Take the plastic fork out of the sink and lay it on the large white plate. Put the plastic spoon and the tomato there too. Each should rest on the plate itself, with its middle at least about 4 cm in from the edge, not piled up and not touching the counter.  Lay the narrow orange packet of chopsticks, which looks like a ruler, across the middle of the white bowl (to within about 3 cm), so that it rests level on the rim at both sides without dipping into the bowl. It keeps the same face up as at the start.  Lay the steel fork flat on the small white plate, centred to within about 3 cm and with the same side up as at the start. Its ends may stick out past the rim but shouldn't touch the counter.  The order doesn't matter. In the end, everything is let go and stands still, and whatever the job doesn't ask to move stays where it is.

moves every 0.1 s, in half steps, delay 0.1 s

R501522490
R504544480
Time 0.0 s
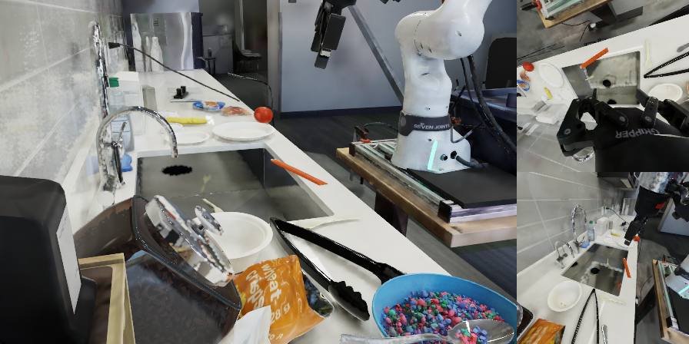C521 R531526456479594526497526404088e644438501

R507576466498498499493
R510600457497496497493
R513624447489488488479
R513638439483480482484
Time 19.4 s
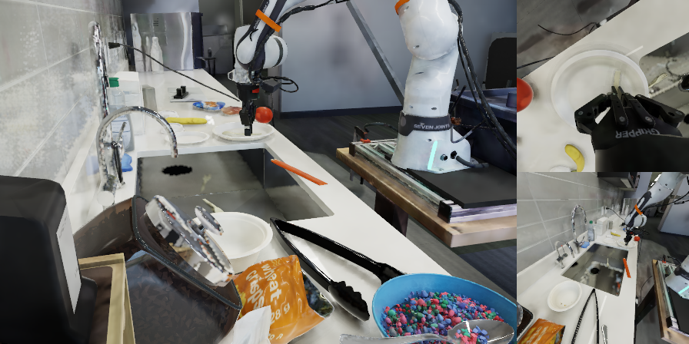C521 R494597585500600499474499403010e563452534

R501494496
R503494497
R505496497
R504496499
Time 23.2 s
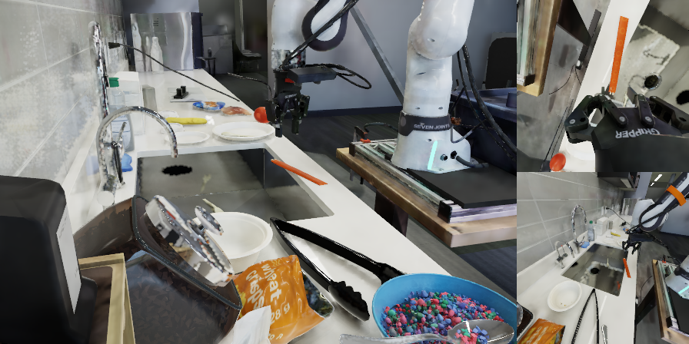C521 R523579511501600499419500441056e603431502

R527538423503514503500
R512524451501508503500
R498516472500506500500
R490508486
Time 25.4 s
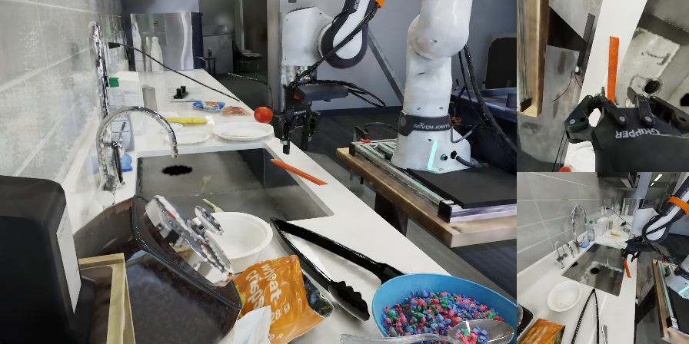C521 R527588501499600500415499448056e597432501

R501568498
R497552495
R496536499
R495522503
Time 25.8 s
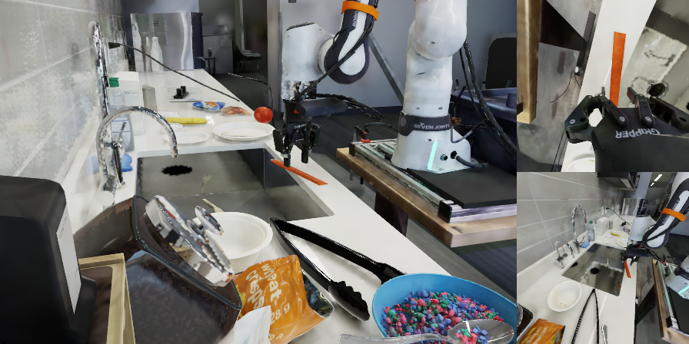C521 R527596501500600500415500447056e585435504

R496514505
R497510503
R499508504
R499508502
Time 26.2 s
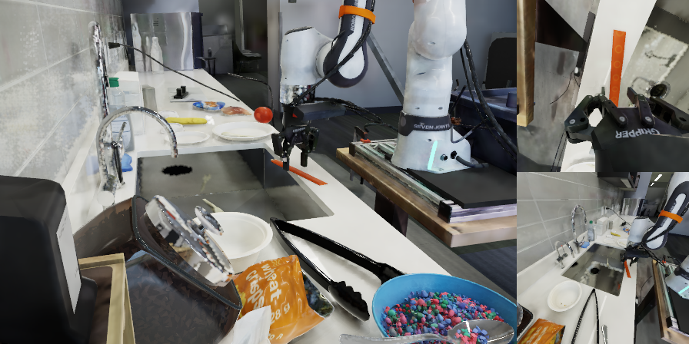C521 R527598501500600500415500447056e582436506

R501506503
R501506503502498501460
R501506503502498501460
R499504502501500503460
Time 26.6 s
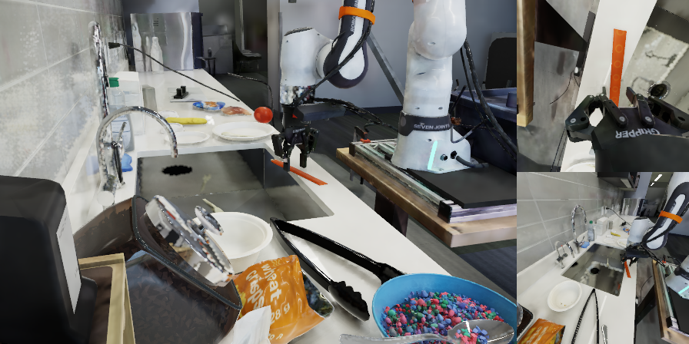C521 R527599501500600500415500447046e581436506

R501504498500500500460
R501502496500500500469
R503502497500498500479
R509502497499498497490e503498499
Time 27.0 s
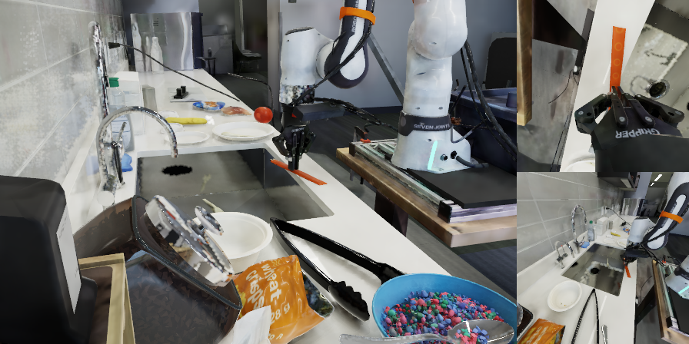C521 R526598501499600500415499447005e581436506

R509502497
R509502497
R509502497
R509502497
R509502497
R509502497
R511502497
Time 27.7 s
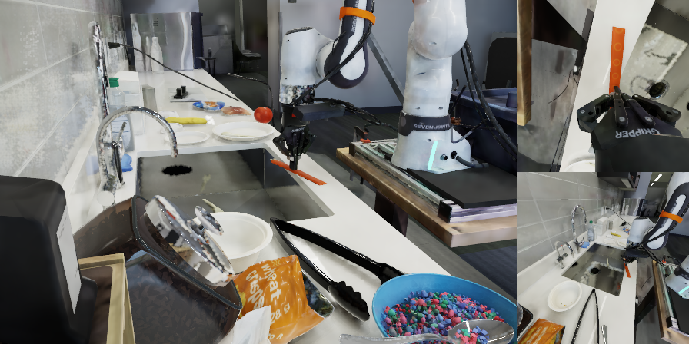C521 R526598501499600500415499447000e581436506

R511502499
R510502501
R510502503
R510500503
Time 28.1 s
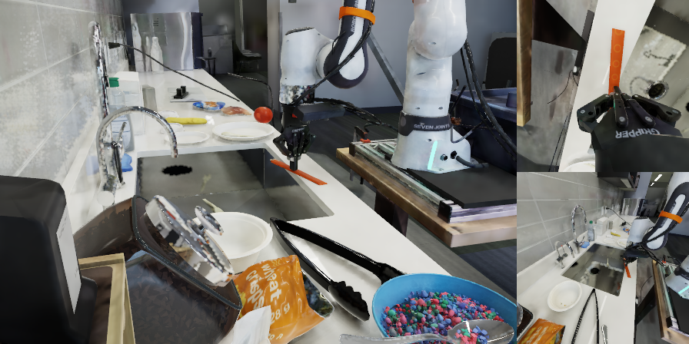C521 R526598501499600499416499446000e581436506

R510500503
R510500503
R510500503
R508500502
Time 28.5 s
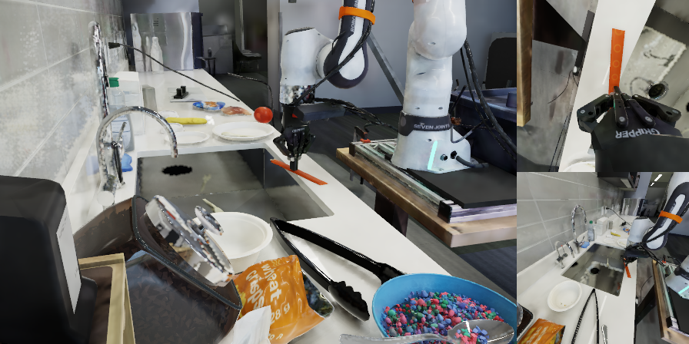C521 R526598501499600499416499446000e581436506

R508500502
R508500502
R508500502
R508500502
R508500502
R508494502
R508486502
R508478502503502499514
R503472503502500501508
R493468508501500503533
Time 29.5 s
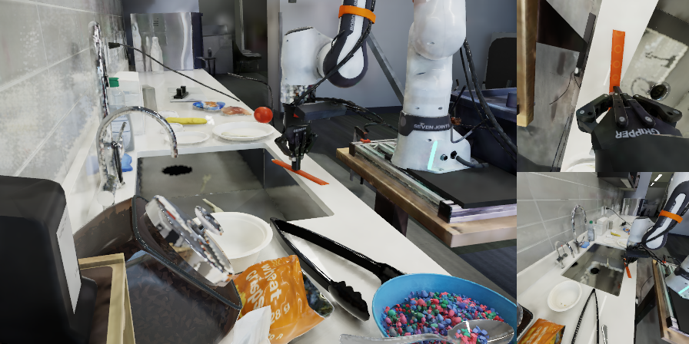C521 R528598501501600499415501447008e582435505

R481464515503500505524
R473466519503500505540
R470470522503500505534
R472474516503500505524
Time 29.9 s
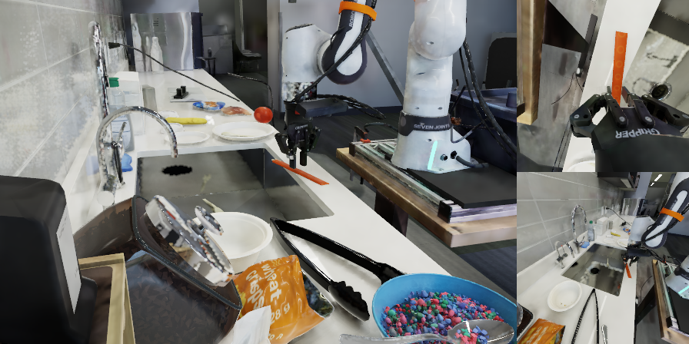C521 R529596502502600499415501447037e585435505

R473478512503500505514
R473480506503500505500
R473480506502500507500
R473480506502500507500
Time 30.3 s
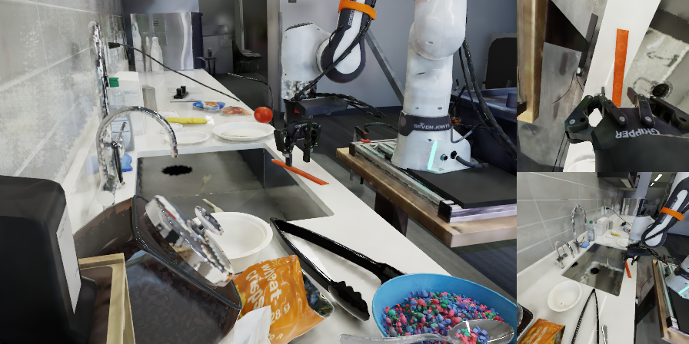C521 R529596503502600499415502447056e586434505

R473480506502500507500
R475482505
R482486505
R491494503
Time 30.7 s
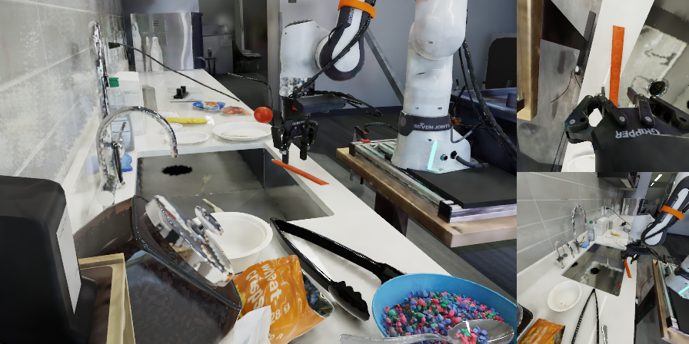C521 R526594503500600500415500447056e587434504

hold
hold
hold
hold
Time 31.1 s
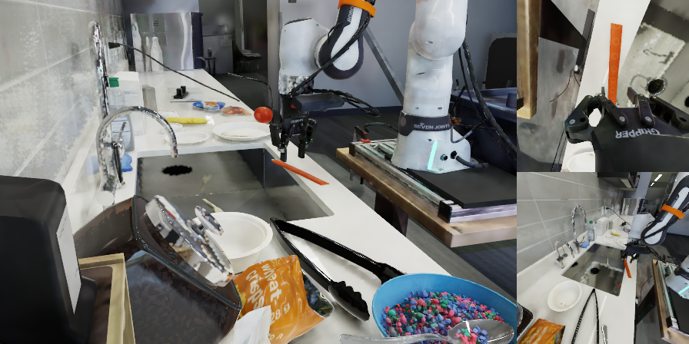C521 R525593504499600500415499447056e588434504

hold
R501502496
R501502496
R499502496
R499502496
R499502496
R499516496
R500530494
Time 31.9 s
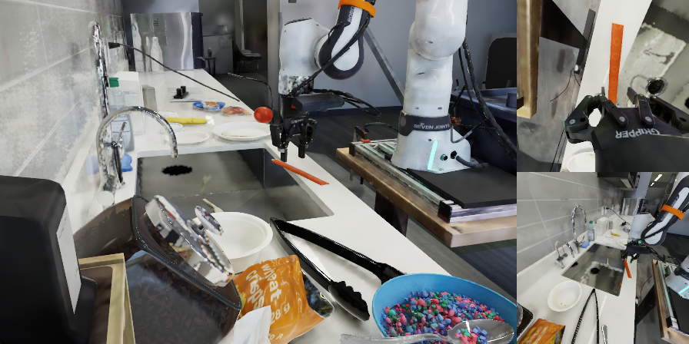C521 R525593504499600500415500447056e588434504

R500536494
R496538494
R492532493
R490526493
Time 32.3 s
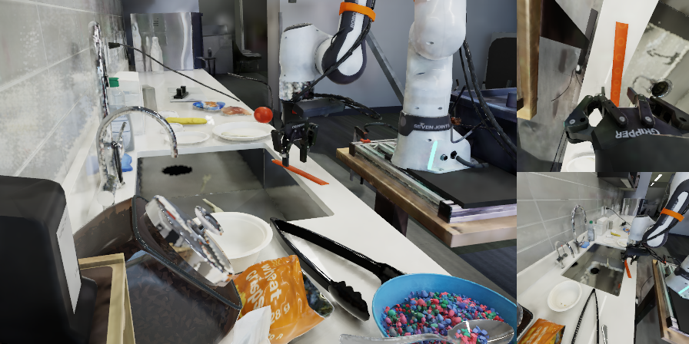C521 R527597504501600502416502446056e584435506

R490518493
R490514493
R490508493
R490506493
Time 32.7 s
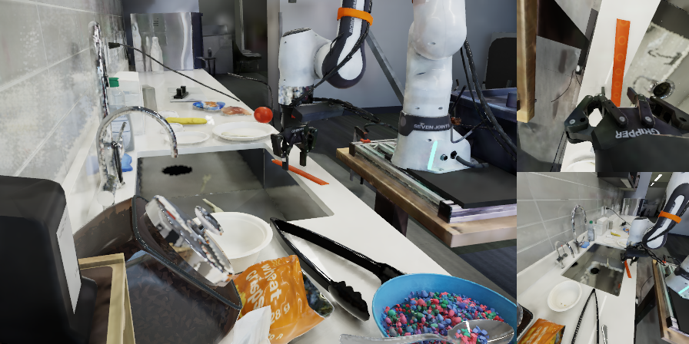C521 R526599504502600501415502447056e580436507

R492504493
R492504493
R496504494
R499504496
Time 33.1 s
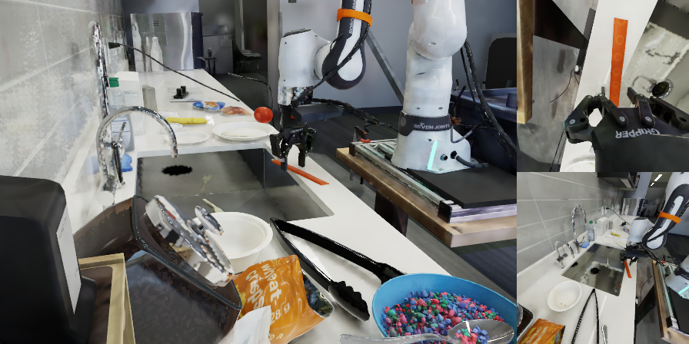C521 R525599504500600501415500447056e579437507

hold
hold
hold
hold
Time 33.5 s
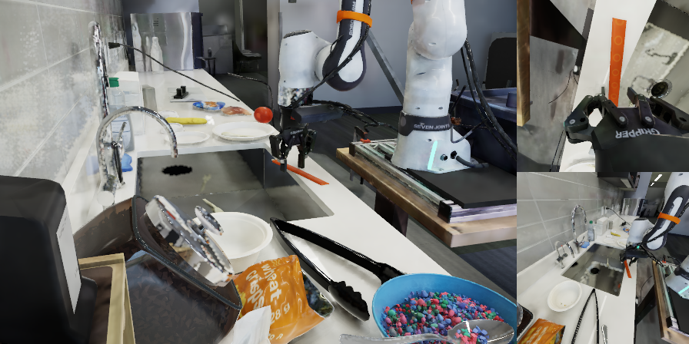C521 R525600503499600500415500447056e579437507

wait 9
R498494506
R499492510
R499492510
R499492510
R501494509
R501496509
R503496509
R501496509
R501496509
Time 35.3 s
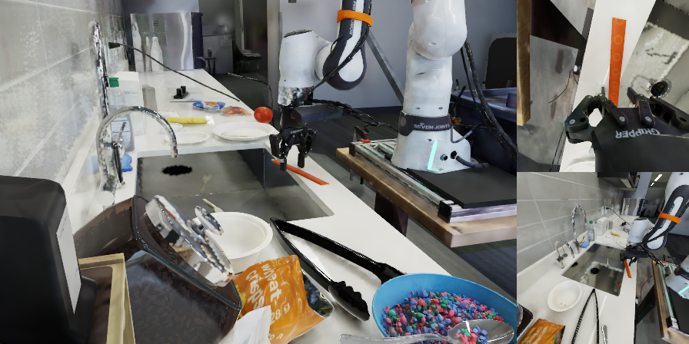C521 R525600503499600500415499447056e579437507

R503496505
hold
hold
hold
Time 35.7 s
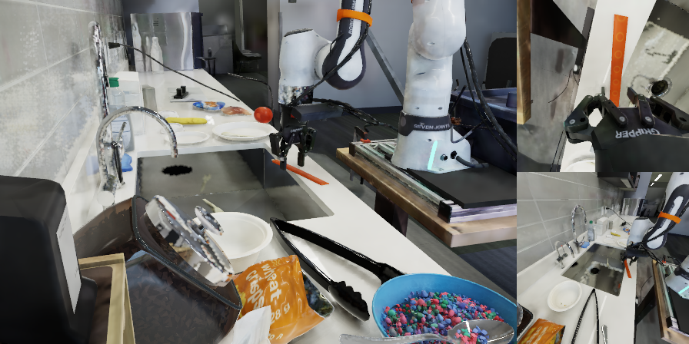C521 R525599505499600500415499447056e580437508

hold
hold
hold
hold
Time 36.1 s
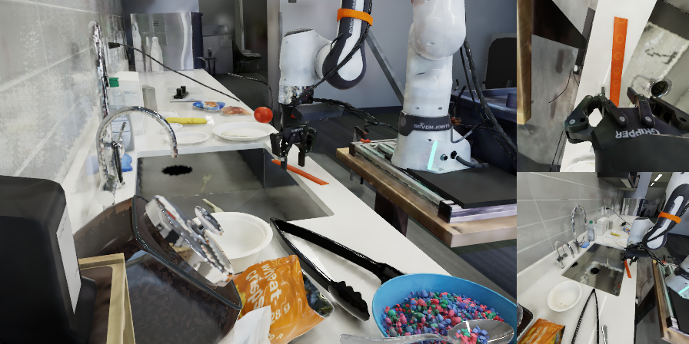C521 R525599504499600500415499447056e580436507

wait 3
R497502501
R497504501
R497504501
R497504501
R497504501
R497504501
R497504501
R497504501
R498504499
R496504499
R497504497
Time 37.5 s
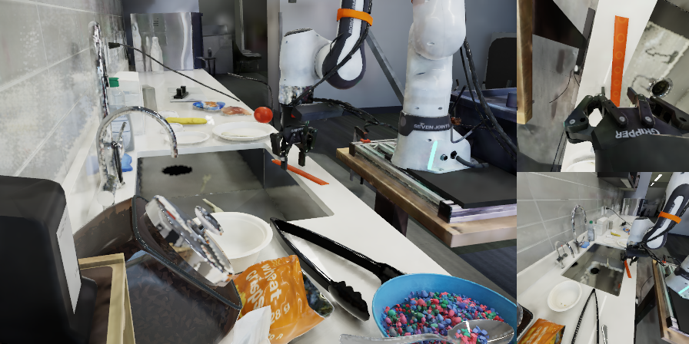C521 R526599505499600500415500448056e580436508

R497504497
R497502495
R497502495
R499502496
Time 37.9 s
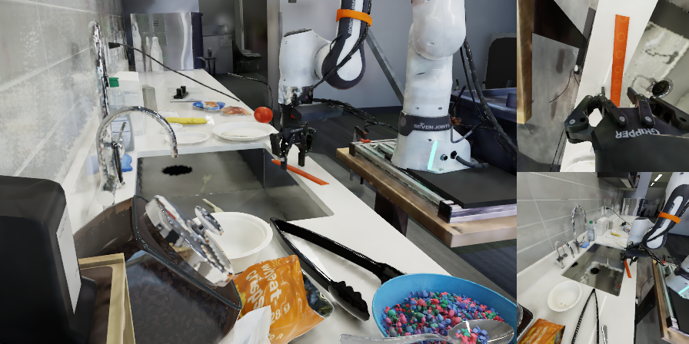C521 R525599505500600500415500447056e580437508

hold
R499500497500500500460
R498498499500500500460
R498498499500500500460
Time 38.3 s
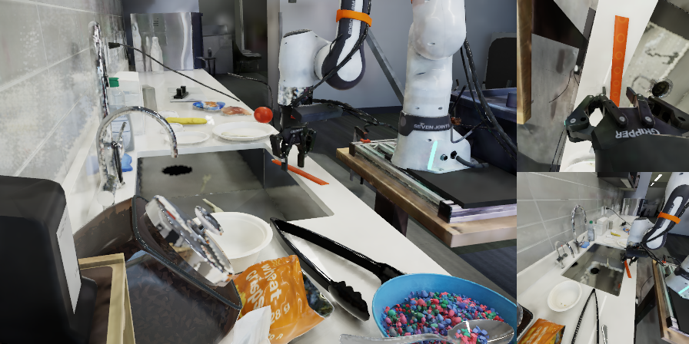C521 R525600504500600500415500447047e579437508

R500498500500500500460
R503502499500500500468
R503502499498500499477
R503502499498500499477
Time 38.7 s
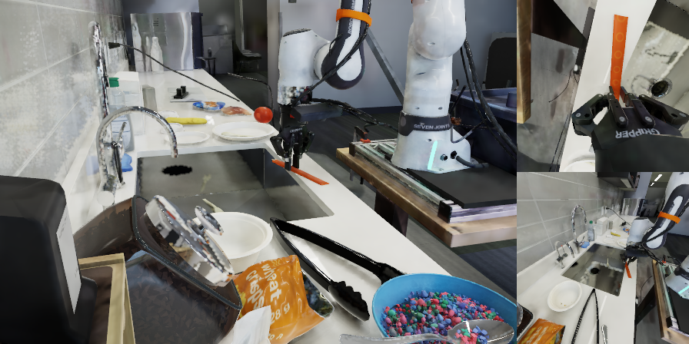C521 R525599504499600500415500447023e580437508

R503502499498500499477
hold
hold
hold
R504502501
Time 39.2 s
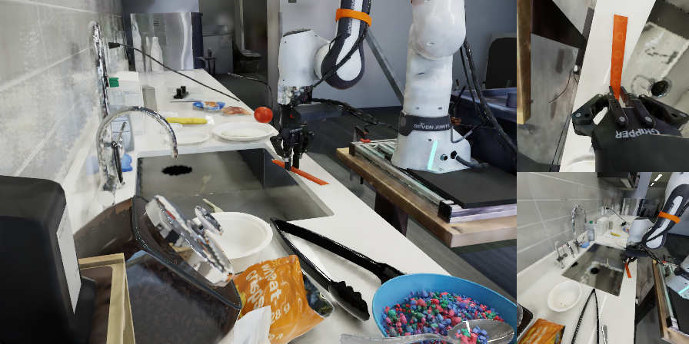C521 R525599504499600500415499447023e580437508

R504502501
R504502501
R504502501
R504502501
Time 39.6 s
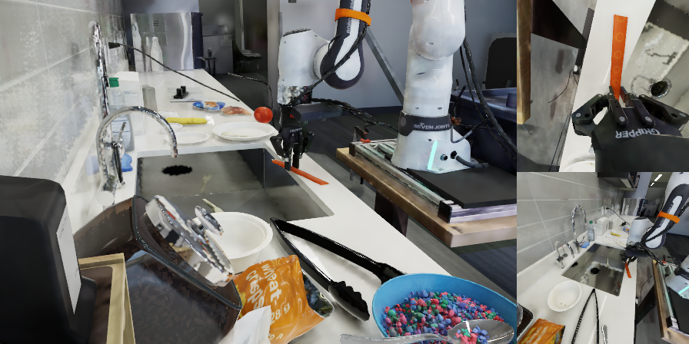C521 R525599504499600500415499447023e580437508

R504502501
R504502501
R504502501
R504502501
R504502501
R504502501
R504502501
hold
R504502501
R503482499
R501462496
R502430494
